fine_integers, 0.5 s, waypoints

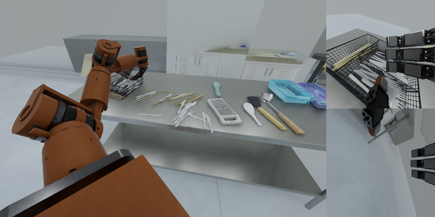R 501 -438 -226, 58 12 -81, -15 99 5, 114, tips -129 -30 147, -227 -163 111, -204 -195 108, -176 -221 95. L 473 1040 77, -63 -12 -77, -46 85 24, 25, tips -133 66 123, -123 96 122, -98 120 121, -74 144 110. Base. Head 53 35. Camera 57 44 513, 50 65 -57, 80 -60 0
50094,-43784,-22641,-1629,25055,1205,11400,-12935,-2962,14735,-22725,-16282,11060,-20370,-19486,10808,-17644,-22121,9507,47288,103976,7695,6984,-23493,-845,2532,-13251,6611,12289,-12325,9575,12154,-9786,12032,12121,-7393,14419,10972,0,0,0,9236,6041

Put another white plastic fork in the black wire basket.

50090,-43788,-22641,-1644,25066,1208,11400,-12899,-2985,14731,-22661,-16246,11119,-20297,-19442,10877,-17619,-22105,9532,47599,103800,10891,7019,-23538,-869,2476,-13249,6609,12291,-12337,9587,12157,-9786,12033,12121,-7392,14419,10971,0,0,0,9217,6055
